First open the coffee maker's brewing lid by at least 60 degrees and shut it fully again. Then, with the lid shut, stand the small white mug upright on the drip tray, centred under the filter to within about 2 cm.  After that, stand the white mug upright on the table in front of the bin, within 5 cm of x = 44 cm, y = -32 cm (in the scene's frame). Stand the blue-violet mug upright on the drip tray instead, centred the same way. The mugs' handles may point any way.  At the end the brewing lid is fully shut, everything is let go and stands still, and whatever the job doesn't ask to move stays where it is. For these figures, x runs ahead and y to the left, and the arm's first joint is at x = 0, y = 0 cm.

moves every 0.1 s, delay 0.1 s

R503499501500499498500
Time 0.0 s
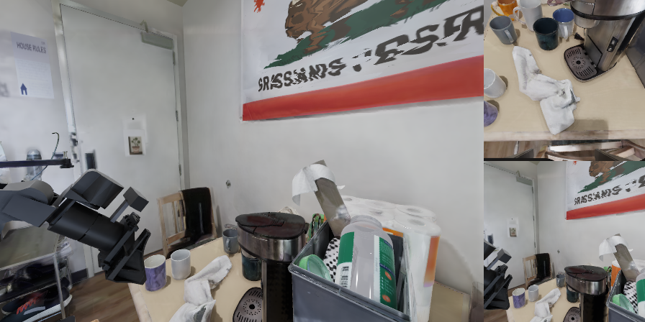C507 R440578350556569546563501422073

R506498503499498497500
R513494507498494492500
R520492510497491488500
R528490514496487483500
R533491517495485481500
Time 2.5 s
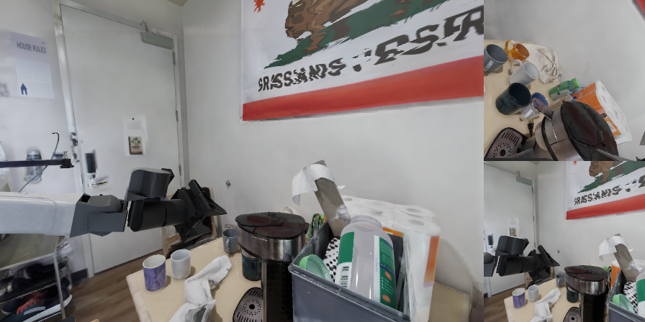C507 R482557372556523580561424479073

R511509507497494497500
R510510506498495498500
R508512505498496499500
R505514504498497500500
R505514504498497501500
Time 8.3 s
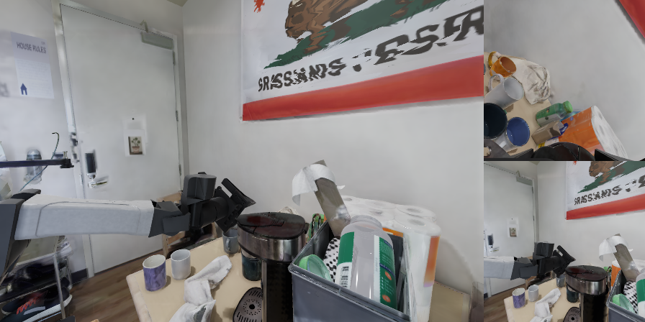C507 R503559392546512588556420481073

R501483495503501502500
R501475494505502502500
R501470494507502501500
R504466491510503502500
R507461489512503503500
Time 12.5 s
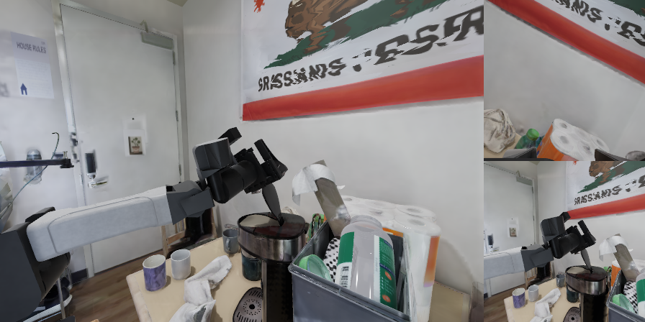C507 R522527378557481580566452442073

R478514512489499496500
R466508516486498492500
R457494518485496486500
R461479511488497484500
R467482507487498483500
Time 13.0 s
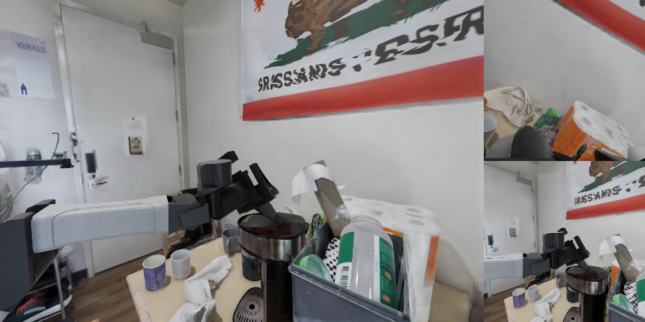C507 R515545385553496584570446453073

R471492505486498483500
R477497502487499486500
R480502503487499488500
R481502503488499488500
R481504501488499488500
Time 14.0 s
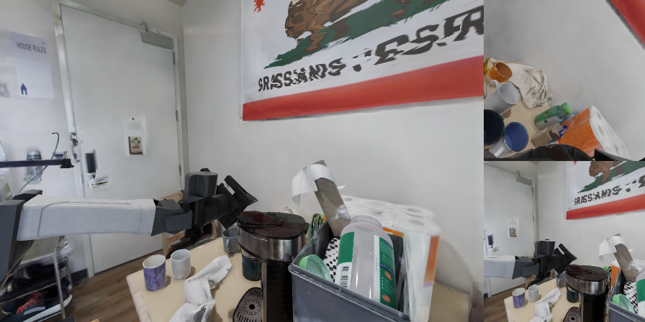C507 R503557392546510588559422478072

R465486496496501501500
R458477488498500503500
R453471480499500504500
R452470476500499506500
R454477478500499508500
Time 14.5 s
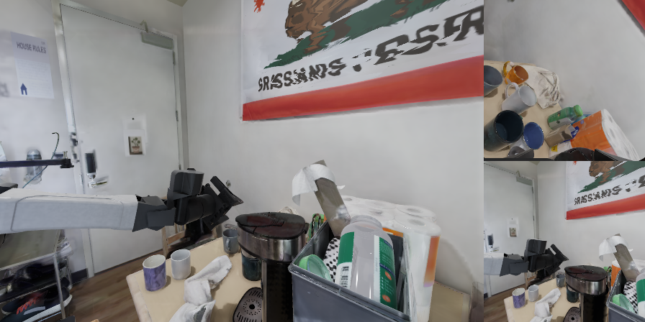C507 R491556392543515589562424483072

R451492484499496512500
R447506489497493516500
R457511494496493515500
R459519500494491517500
R461526504493489518500
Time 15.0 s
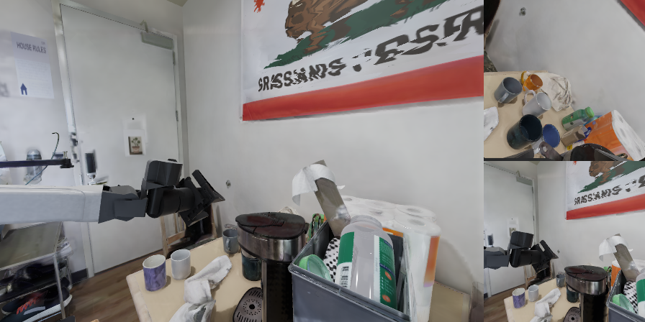C507 R478554387537520591571431486072

R464523503493490516500
R464526506493489517500
R465530509492488518500
R470527508492490516500
R471532511491489518500
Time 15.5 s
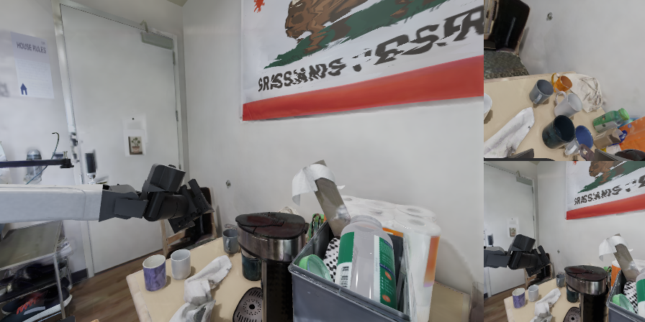C507 R468563390521532592583444500072

R471535512491488518500
R475529510492489516500
R472530510491488516500
R470531511491487517500
R473523509493489514500
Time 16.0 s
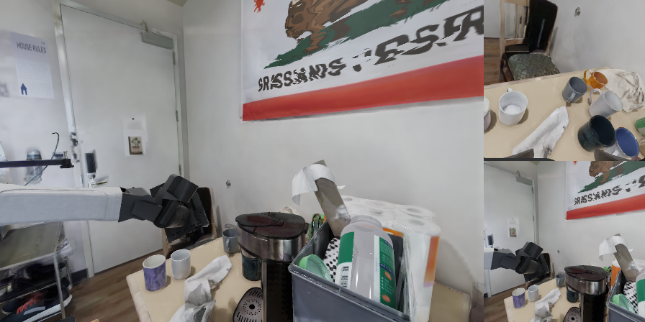C507 R460577395501544590592465516072

R471528509492488515500
R470530509491487516500
R475524509493488513500
R473527510493488514500
R471530510493488514500
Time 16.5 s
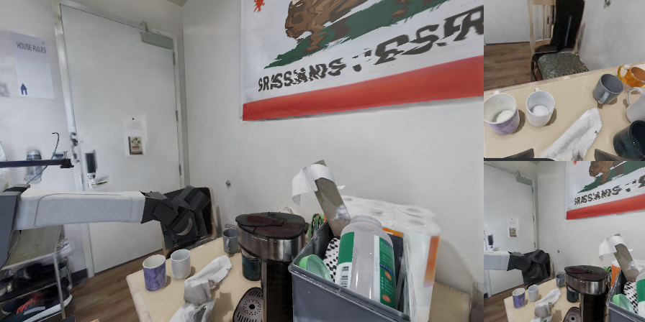C507 R452589400481550584594484530072

R473529513493489514500
R474532516495490512500
R476531516496492510500
R480527516498494507500
R486519514499495505500
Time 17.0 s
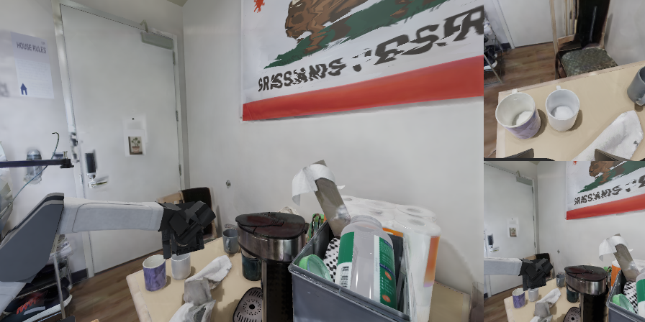C507 R445602405466552579592499540072

R491515514501497503500
R495511513
R498508513
R497508512
R496510510
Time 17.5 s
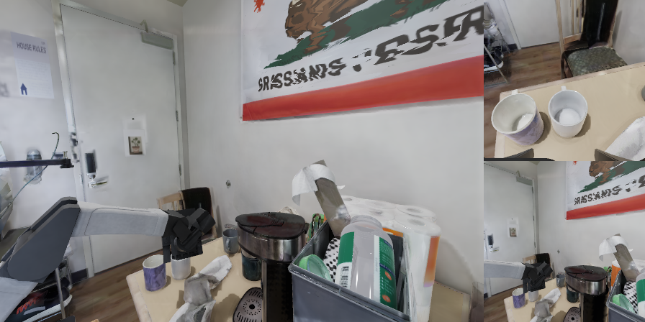C507 R443608410463551578591502542072

R495512508
R495512507500500502500
R494512506
R494513506
R494512504
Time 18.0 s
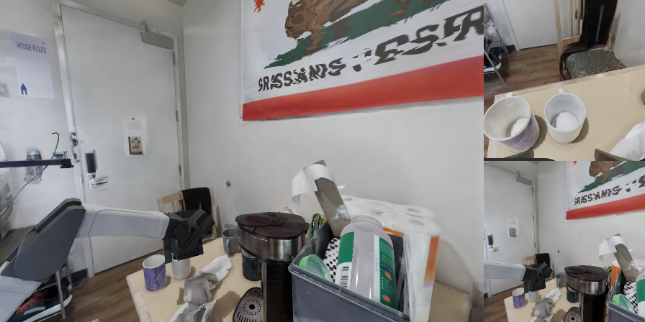C507 R442610413463549579591501542072

R495510502
R495508500
R495507499
R495507499
R495507499
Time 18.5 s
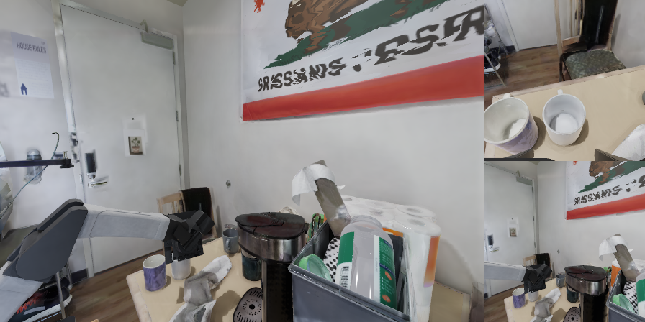C507 R442612413463549579591501542072

R496506499
R497504500
R498503500
R499502500
hold
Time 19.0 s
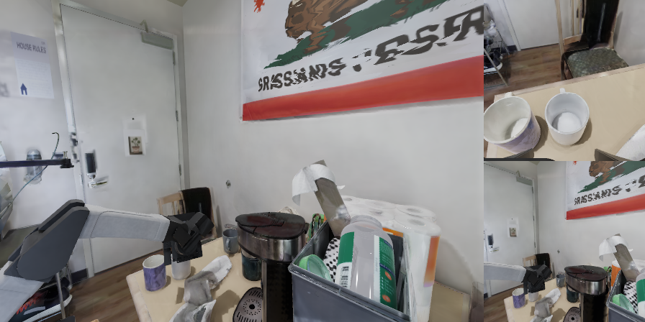C507 R441613413462550578590502543072

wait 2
R499502501501500500500
R498505503
R496511508502500501500
R496514513504501501500
R495518518505501501500
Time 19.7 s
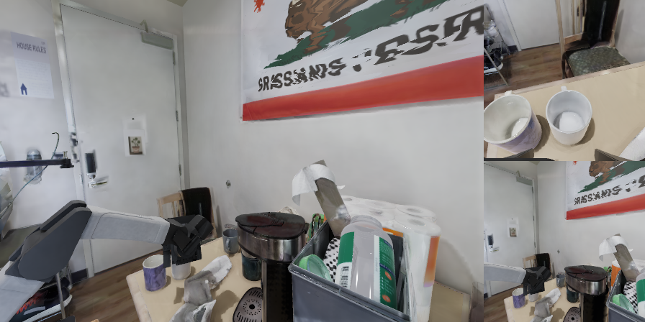C507 R440617414461549578591504542072

R495518519506501501500
R499510518506501500500
R500504518506501499500
R502499517507501499500
R502497514506501499500
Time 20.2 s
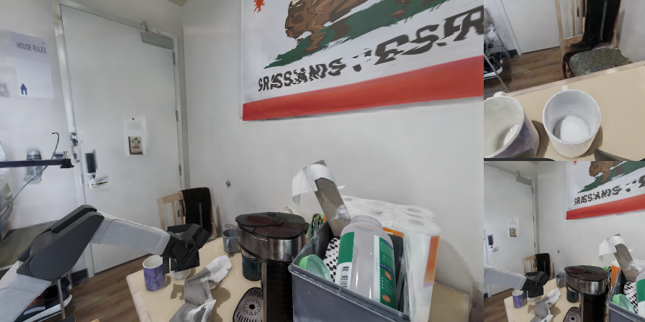C507 R437624419461546580591505542072

R501499512505501500500
R500500511505501500500
R499501511505500500500
R499501510504500500500
R499500511504500500500
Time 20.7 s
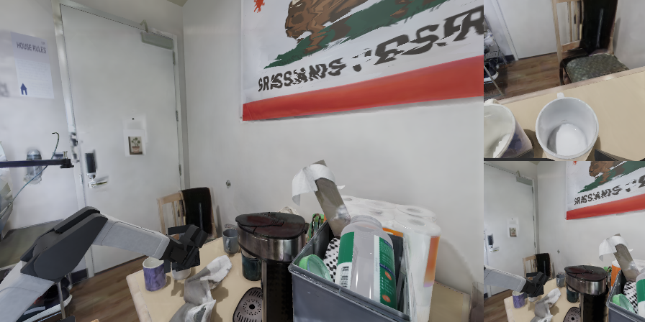C507 R437625423462542582591503541072

R499499511504500501500
R500498508504500500500
R500497505503500500500
R501496503
R501496503
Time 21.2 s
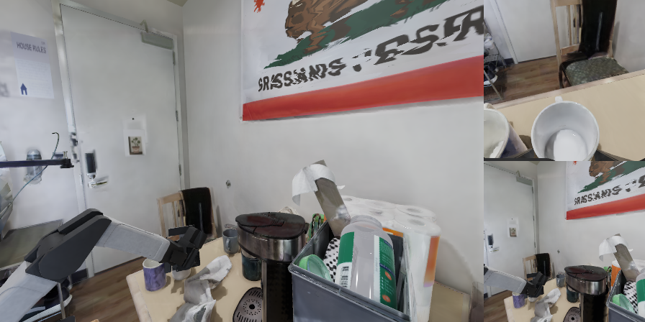C507 R436626425462540584591503540072

R501496502
R501497502
R500497502
R500498502
R500498501
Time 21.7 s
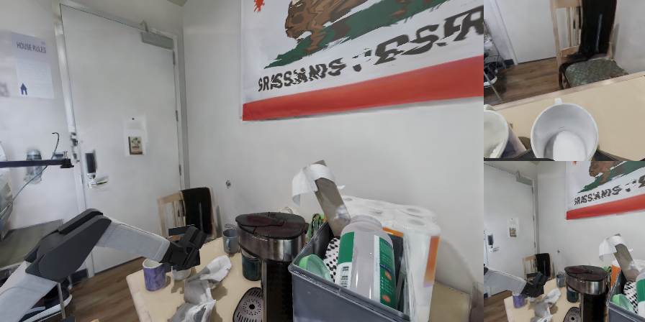C507 R436626425462539584591503540072

hold
hold
hold
R500499500500500500460
R500499500500500500460
R501499500500500500460
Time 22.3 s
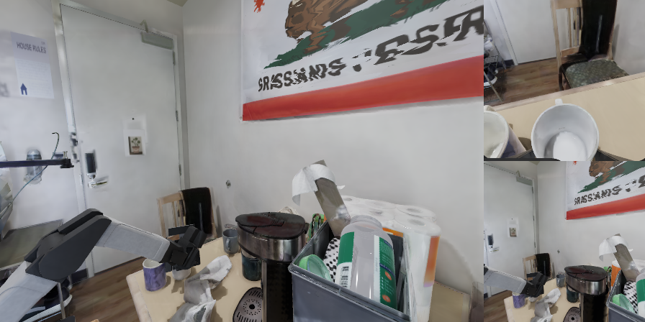C507 R436626426462538584591503541069

R501499500500500500460
R501499500500500500460
R503488502502500498490
R505476505503500497490
R507459507504500496490
R509441509506500495490
R511429509507502494490
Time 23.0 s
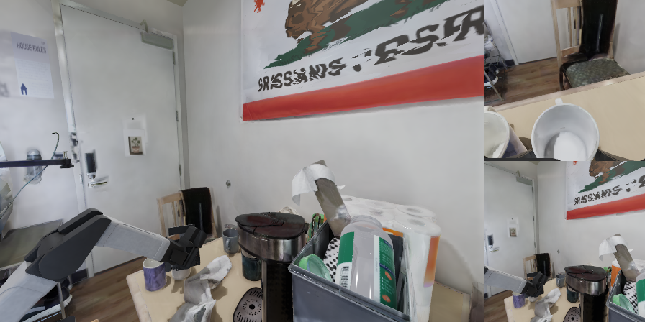C507 R436625425461539583591504541069

R512420508507504494490
R510428505507504494490
R511419505507506494490
R511428505507505493490
R512421504507507493490
